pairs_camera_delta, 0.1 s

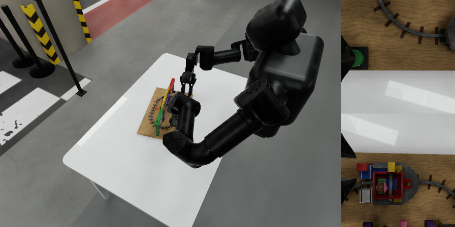R 101 -112 1340, -5 80 59, -97 -18 16, 26. L 49 105 1218, 5 50 87, 97 19 -16, 0. Camera 1082, 0 -63 -78

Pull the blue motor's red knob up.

R: position x=+1 y=+4 z=+2 rotation rx=-0.1 ry=-0.1 rz=-0.2 grip=+1 | L: position x=+0 y=+0 z=+0 rotation rx=+0.1 ry=+0.0 rz=+0.0
